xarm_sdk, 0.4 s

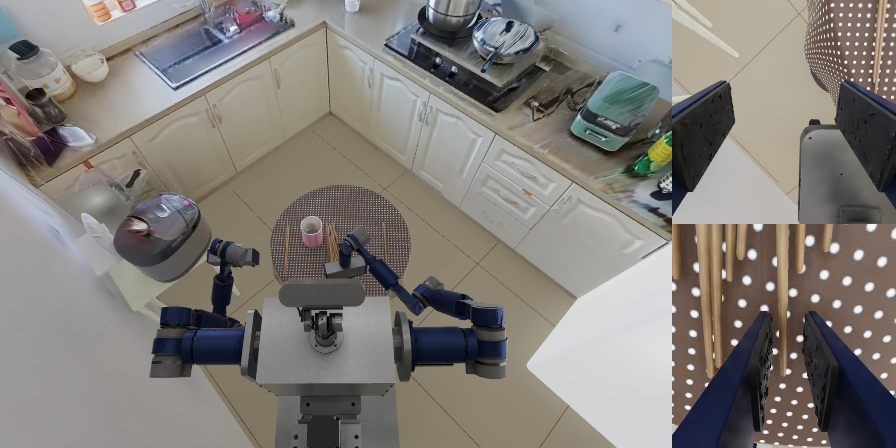R 349 -40 13, 0 1 -100, 23 -97 -1, 17. L 373 332 151, 26 0 -97, 1 -100 0, 60. Camera -181 -37 1381, 50 2 -86, 0 -100 -2
right.set_servo_cartesian([349.5, -40.0, 13.2, -179.4, -0.2, 13.4])
right.set_gripper_position(165)
left.set_servo_cartesian([372.6, 331.9, 151.5, 179.9, -15.1, 0.5])
left.set_gripper_position(590)

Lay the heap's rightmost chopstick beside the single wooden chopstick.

right.set_servo_cartesian([349.4, -40.5, 11.5, -179.5, -0.2, 13.5])
right.set_gripper_position(0)
left.set_servo_cartesian([371.9, 329.6, 149.6, 179.7, -15.1, 0.3])
left.set_gripper_position(594)
